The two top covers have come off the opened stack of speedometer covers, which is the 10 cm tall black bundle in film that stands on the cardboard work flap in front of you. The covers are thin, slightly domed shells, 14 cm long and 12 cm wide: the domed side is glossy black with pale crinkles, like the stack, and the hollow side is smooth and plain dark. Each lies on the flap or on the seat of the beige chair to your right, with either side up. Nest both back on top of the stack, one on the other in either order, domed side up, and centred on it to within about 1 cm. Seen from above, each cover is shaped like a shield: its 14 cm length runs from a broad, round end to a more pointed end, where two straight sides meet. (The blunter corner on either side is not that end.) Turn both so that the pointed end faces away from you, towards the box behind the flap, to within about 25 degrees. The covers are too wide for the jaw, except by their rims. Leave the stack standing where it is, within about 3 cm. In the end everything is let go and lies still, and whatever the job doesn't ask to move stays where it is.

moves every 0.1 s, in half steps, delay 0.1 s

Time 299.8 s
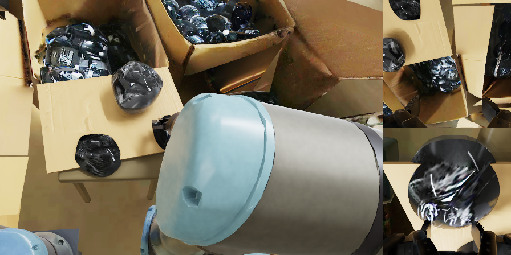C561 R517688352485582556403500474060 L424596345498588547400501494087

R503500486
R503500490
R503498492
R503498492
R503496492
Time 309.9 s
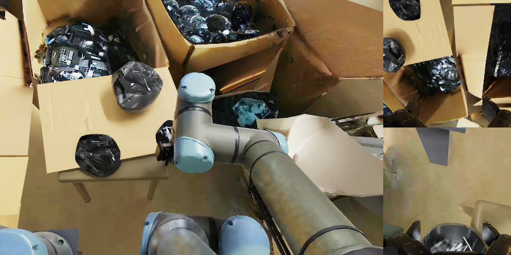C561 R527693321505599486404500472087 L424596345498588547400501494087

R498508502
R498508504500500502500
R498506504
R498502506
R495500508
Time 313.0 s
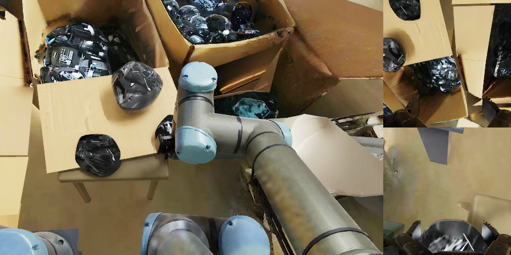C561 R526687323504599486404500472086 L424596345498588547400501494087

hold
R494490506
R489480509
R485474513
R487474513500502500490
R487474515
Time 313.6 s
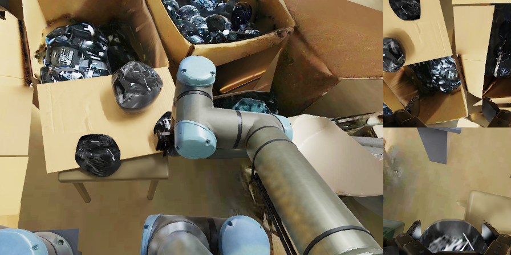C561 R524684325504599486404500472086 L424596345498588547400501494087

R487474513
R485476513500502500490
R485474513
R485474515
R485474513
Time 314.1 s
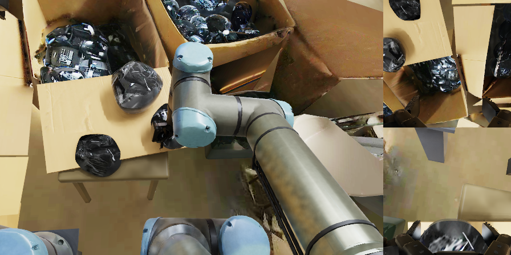C561 R521678329504599486404500473086 L424596345498588547400501494087

R485476513500502500490
R485474513
R485474515
R485474513500502500490
R485476513
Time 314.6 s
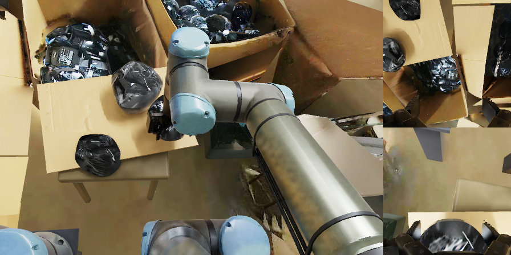C561 R518673331504599486403500475086 L424596345498588547400501494087

R485476513
R485478515500502500490
R483480517
R481484519
R479486521500502502490
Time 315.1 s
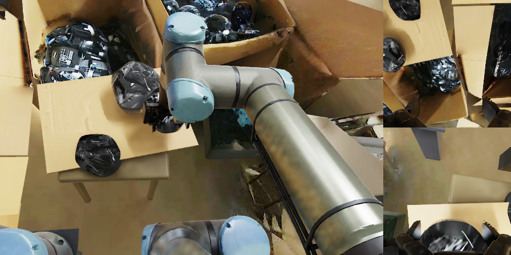C561 R515667335504599486403500476086 L424596345498588547400501494087

R479488521
R479488521500504500490
R479488521
R479490521
R479492521500502500490
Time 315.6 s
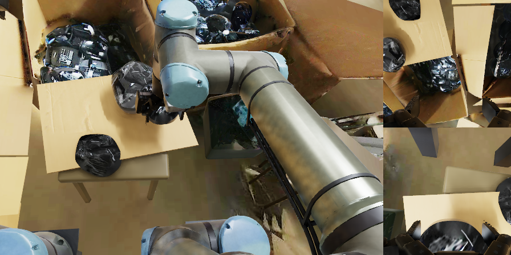C561 R510665339503599486402500478086 L424596345498588547400501494087

R477492520
R477494520500504500490
R476496522
R478500523
R476500522500502500490
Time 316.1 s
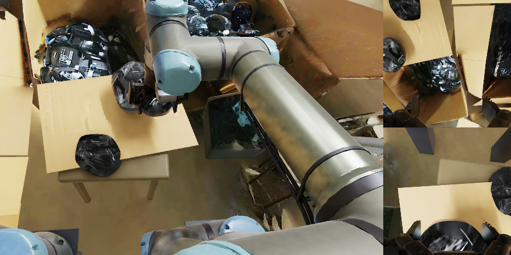C561 R506664344503599486402500480086 L424596345498588547400501494087

R476502522500504500490
R476502522
R476502522502504500490
R476502522
R476502522500504500490
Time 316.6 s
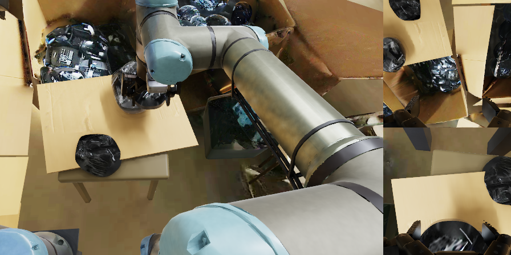C561 R500664350503599486401500483086 L424596345498588547400501494087

R479502521
R485502513
R485502513500502500490
R485502513
R483502515
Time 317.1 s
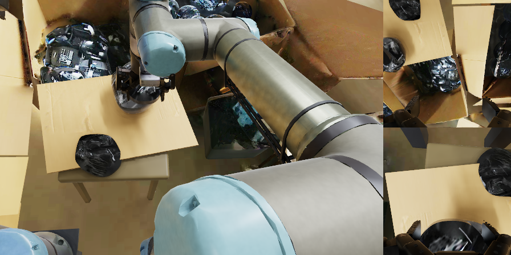C561 R497665353503599486401500485086 L424596345498588547400501494087

R487504511
R487506511
R489508511
R489506509500502502490
R491506507
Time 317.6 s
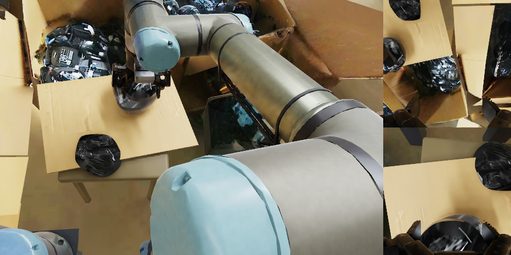C561 R494666356502599486401500485086 L424596345498588547400501494087

R492506505
R493508508
R494506506
R494506506
R496504504
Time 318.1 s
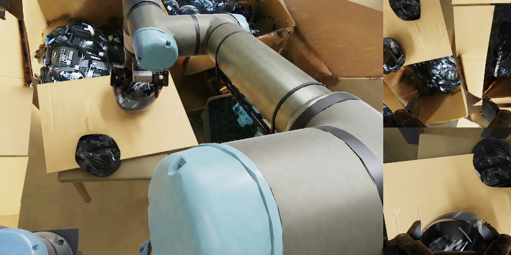C561 R493668357502599486401500486086 L424596345498588547400501494087

R496504504
R496504502
R496504502
R496504502
R498506502
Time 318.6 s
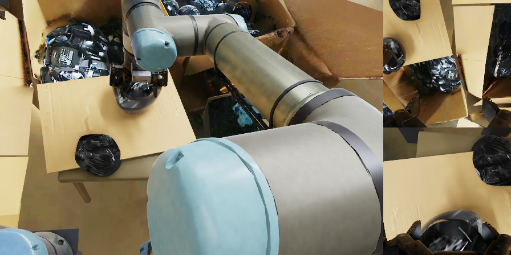C561 R492669358502599486401500486086 L424596345498588547400501494087

R496506502
R498506500
R498506498
R498506498
R498506500
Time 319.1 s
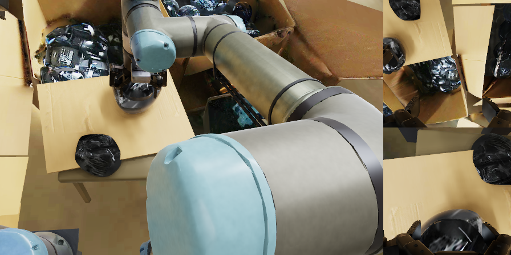C561 R492670358502599486401500486086 L424596345498588547400501494087

R498506500
R498508498
R498506498
R498504498
hold
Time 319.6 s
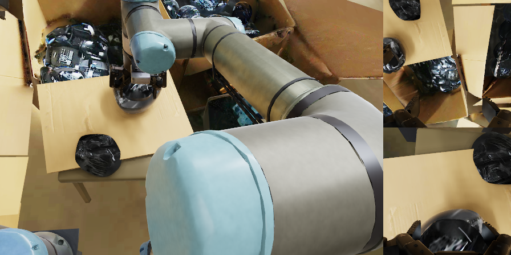C561 R492671358502599486401500486086 L424596345498588547400501494087

hold
hold
R498504498
R498502498500500500514
hold
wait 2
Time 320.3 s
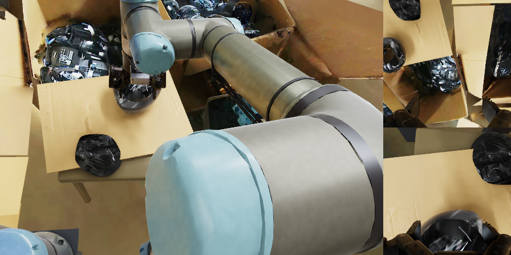C561 R492671358502599486401500486087 L424596345498588547400501494087

hold
hold
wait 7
R501500492
R503498484
R501496478
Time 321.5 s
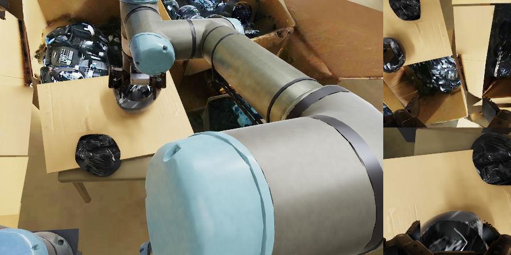C561 R492671357502599486401500486087 L424596345498588547400501494087

R499494478502498500500
R498494474
R498492474502496500500
R494494476502494500500
R490494475504492500500
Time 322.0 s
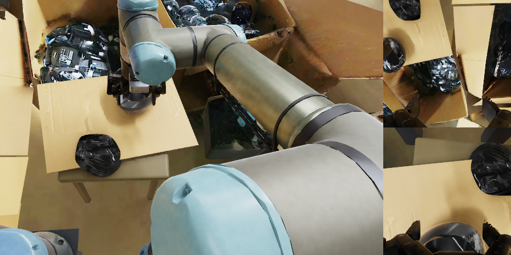C561 R491670351502599487401499484087 L424596345498588547400501494087

R485498479504490502500
R483500483504490502500
R477504488504488502500
R473506488506486502500
R473508490506484502494
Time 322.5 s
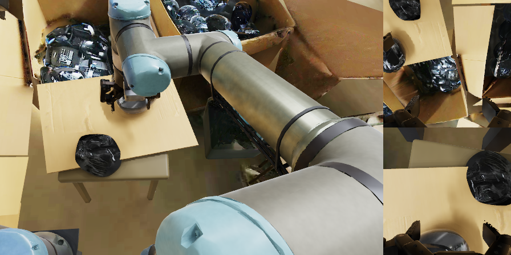C561 R487670347501599490403499477087 L424596345498588547400501494087

R473508490506486502494
R473506490506486504492
R473508490506486504500
R473508490506484504495
R471508490506486502500
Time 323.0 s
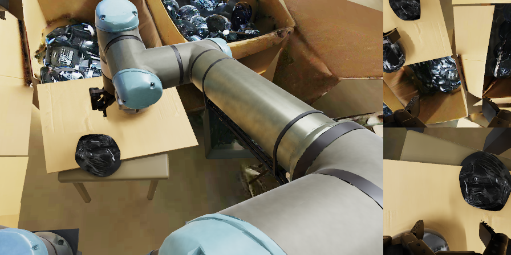C561 R480671344499600495407497464079 L424596345498588547400501494087

R471508490506486502500
R471508490506486502500
R473508490506484502500
R473508490506484502500
R473508490506486502494
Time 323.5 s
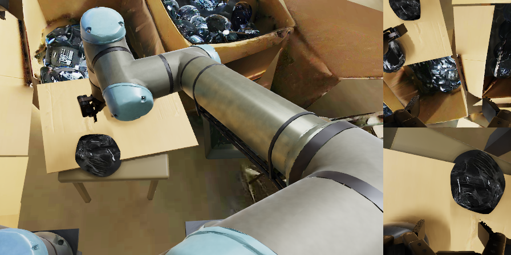C561 R474673342497600499411497454076 L424596345498588547400501494087

R473510490506486502494
R475512490506486502492
R474514492506486502500
R474514492506486502500
R475516490506486502500
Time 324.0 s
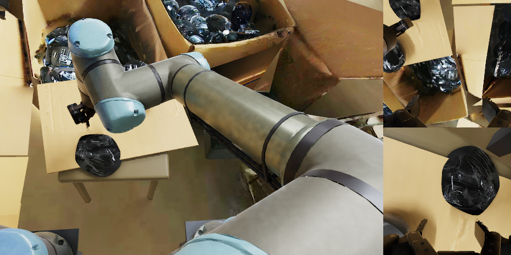C561 R467675340494600504417497444069 L424596345498588547400501494087

R477518490506486502500
R476518492504486502500
R484512495502492502500
R486510495502492502495
R486510495504492502495
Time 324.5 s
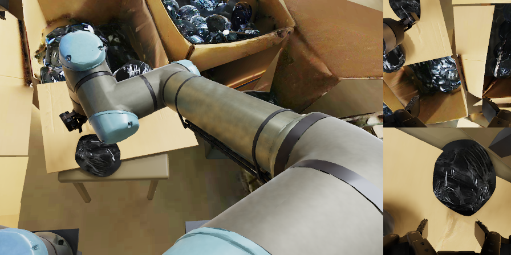C561 R463678338492600506422498437069 L424596345498588547400501494087

R484512495504490502500
R486512495504492500500
R486510495502492500500
R486510495504492500500
R488508497502494502500
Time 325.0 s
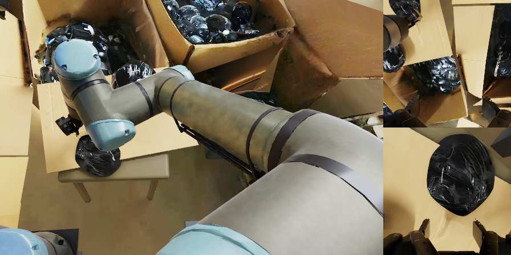C561 R459680337490599508427499431064 L424596345498588547400501494087

R490508497502494502500
R492508497
R492508497502494500500
R492508497
R492506497502496500500
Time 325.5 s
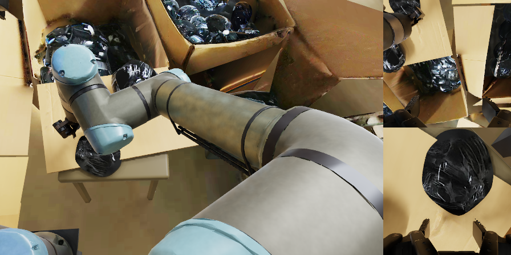C561 R457682336489599509430499429064 L424596345498588547400501494087

R494506498502496500500
R496504500
R496504500502496500496
R496504500
R494504500
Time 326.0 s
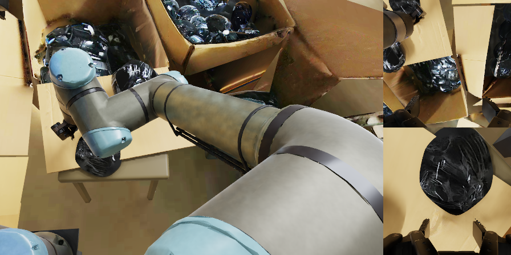C561 R456683335488599510432499427060 L424596345498588547400501494087

R496506500500498500500
R496504500
R496502500502496502500
R496504500
R496504498
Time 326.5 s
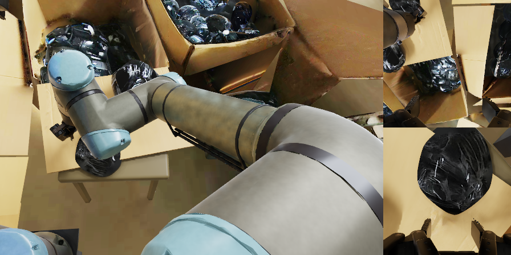C561 R455683335488599510433499426060 L424596345498588547400501494087

R494504500502498500500
R494504500
R496504500
hold
hold
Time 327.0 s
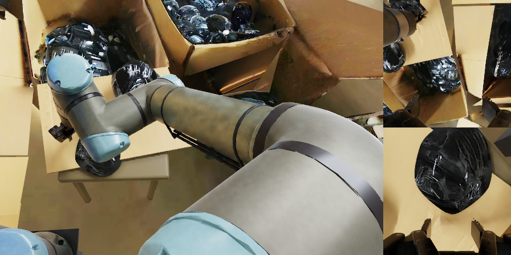C561 R454684335487599511434500425060 L424596345498588547400501494087

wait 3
R502512502
R504524502
R506530502500502500500
R506526502
R506518502
R508514503
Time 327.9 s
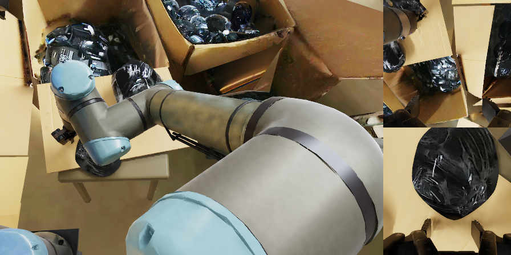C561 R455689335487598512433500425060 L424596345498588547400501494087

R510508501
R512504501
R516502503500504500500
R518498505500508500500
R520498507500512500500
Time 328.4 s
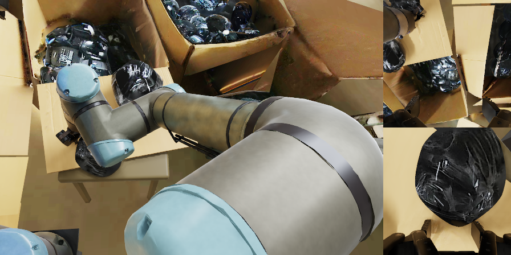C561 R458691335487599512432500427060 L424596345498588547400501494087

R520498507500512500500
R522500507500514500500
R522498507500514500500
R522498507500516500500
R522498507500516500500
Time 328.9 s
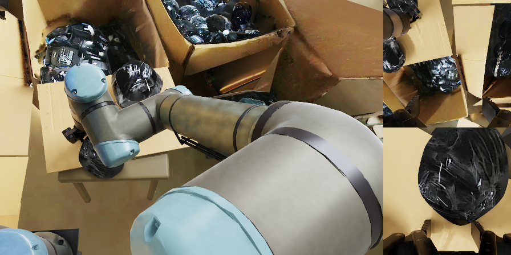C561 R462690337489599513424500435060 L424596345498588547400501494087

R522498507500516500500
R522498507500514500500
R522498505500516500500
R522500505500516500500
R522498505500516500500
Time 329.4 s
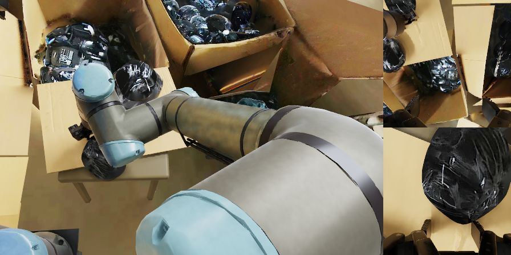C561 R467690338491599514417500445060 L424596345498588547400501494087

R522498505500516500500
R522498503500518500500
R524500502500518500500
R524500502500516500500
R524500502500516500500
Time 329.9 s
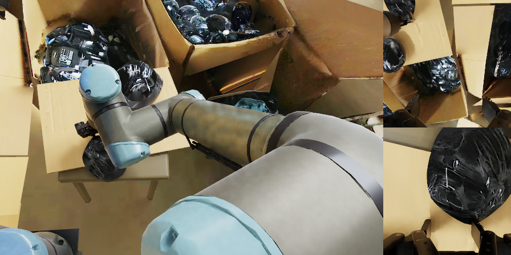C561 R471690339492599515410500456060 L424596345498588547400501494087

R522500501500518500500
R522498501500518500500
R518494501500514500500
R512490501500508500500
R506486496498504498500
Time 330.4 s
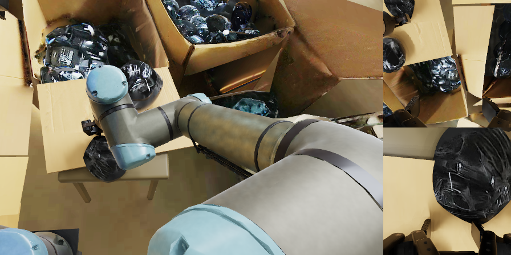C561 R475689339494599516406500466060 L424596345498588547400501494087

R503484492496502498500
R499484490494500498516
R499490490494500498516
R499492492494500498516
R498494494496500500505
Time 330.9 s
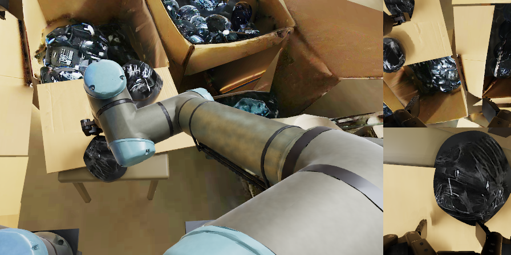C561 R476687336496599512406500467076 L424596345498588547400501494087

R498492494
R498494494498500500500
R500496494
R498496494496500498512
R498496496496500500512
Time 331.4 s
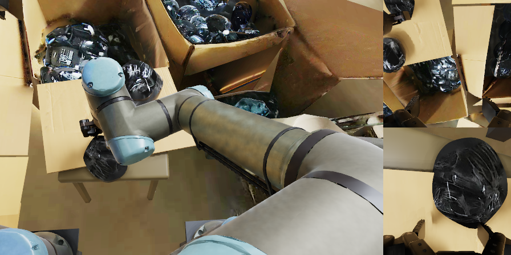C561 R476686335497599510406500467076 L424596345498588547400501494087

R498494496496500500511
R498496498
R498494498
R498496498498500500500
R498494496
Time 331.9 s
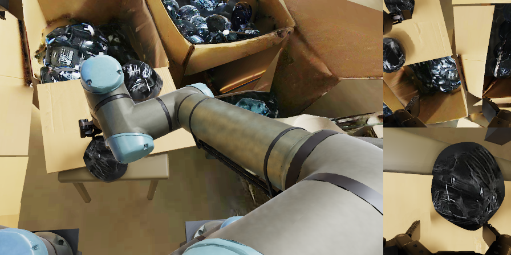C561 R476685334497600508406500467087 L424596345498588547400501494087

R498496496496500498500
R498496496
R498496496
R500496496498500500500
R500496498
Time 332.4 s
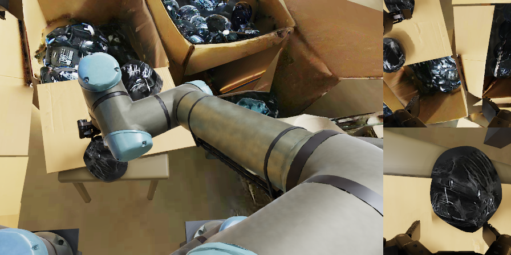C561 R476685333499600506406500467087 L424596345498588547400501494087

hold
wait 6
R503502488498498500500
R503502478494496498500
R506504468492494497500
R504504468492492495500
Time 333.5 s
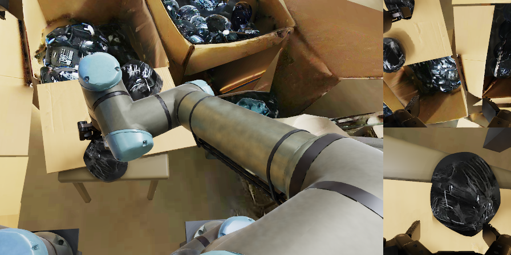C561 R476685330499600502406500465087 L424596345498588547400501494087

R506504468494492498500
R506506466494492498500
R506506466494494498500
R506506466492494495500
R506504468492494495500
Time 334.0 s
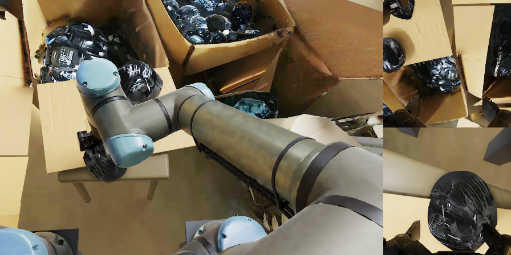C561 R477686323502600497408500460087 L424596345498588547400501494087

R506504468492492497500
R506504468494492498500
R506506466492492497500
R506506466492494495500
R506506468492494497500
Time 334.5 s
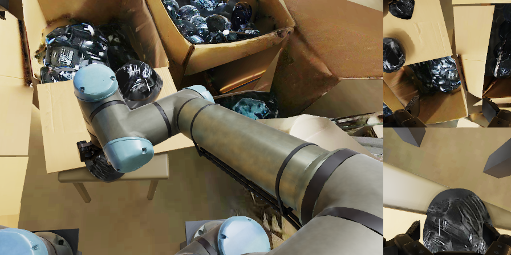C561 R479686317504600492410500456087 L424596345498588547400501494087

R503504478496496498500
R505504480496496498500
R505504478496496498500
R505504480
R505506480498496500500
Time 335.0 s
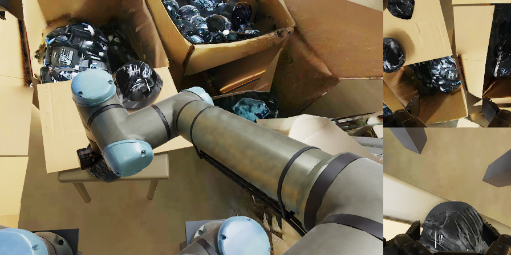C561 R480687312506599489412500453087 L424596345498588547400501494087

R505508482
R507508480498498498500
R505506486
R505506488
R505508488
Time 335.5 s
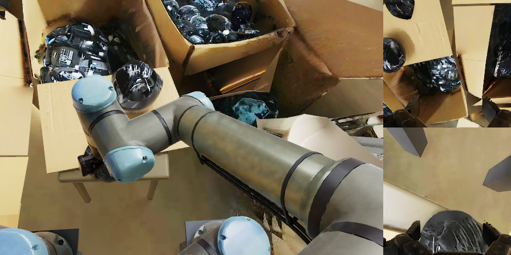C561 R481688309507599488413500452087 L424596345498588547400501494087

R507508488
R507508488
R505506490
R505508490
R503508492
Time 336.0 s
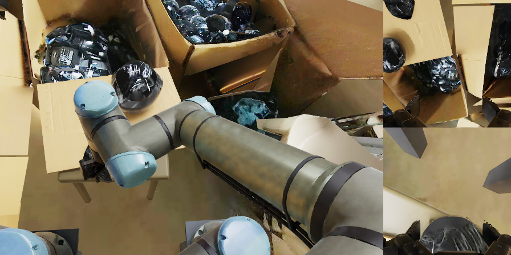C561 R482689307507599488413500452087 L424596345498588547400501494087

R505508492
R502506494
R504506494
R502506494
R502508494
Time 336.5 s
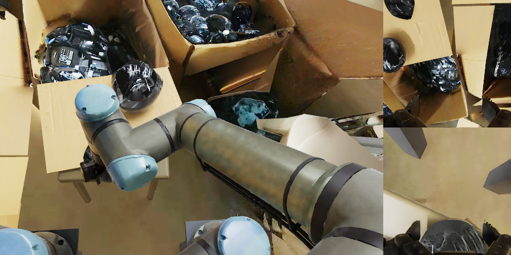C561 R482690306507599488413500452087 L424596345498588547400501494087

R502506496
R502506496
R502506496
R502506496
R502508496
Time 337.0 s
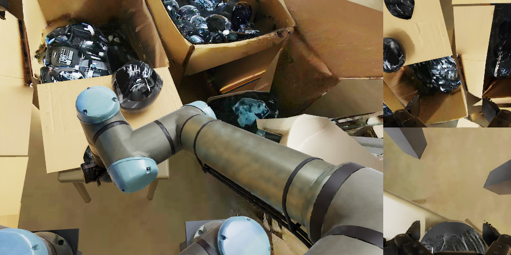C561 R482691306507599488413500452087 L424596345498588547400501494087

R502508496
R502508496
R502508496
R502506496
R502504496
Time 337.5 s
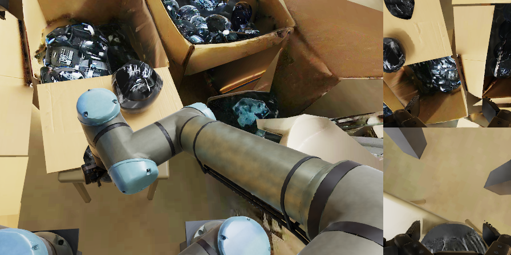C561 R483692305507599488413500452087 L424596345498588547400501494087

R500502496
R500502496
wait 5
R500504502498498500500
R500508502
R498508506
R495502510
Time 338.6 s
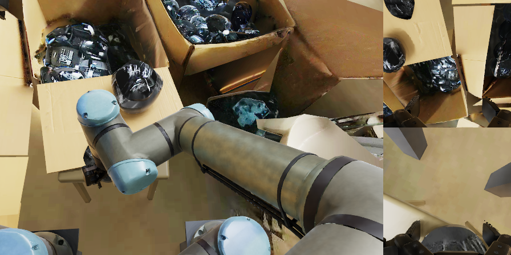C561 R483694305507599487413500451087 L424596345498588547400501494087

R495500510
R493498512
R493500512
R493498512
R495498508
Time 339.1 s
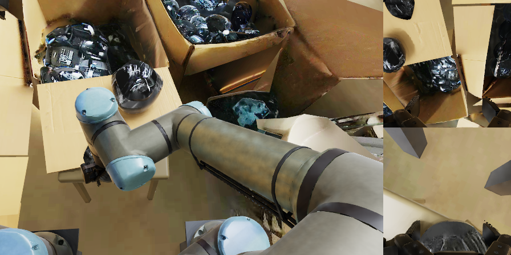C561 R482694307507599487413500451087 L424596345498588547400501494087

R498498506
R500500504500500500494
R500498504500500500494
R498498504500500500494
R500498502500500500495
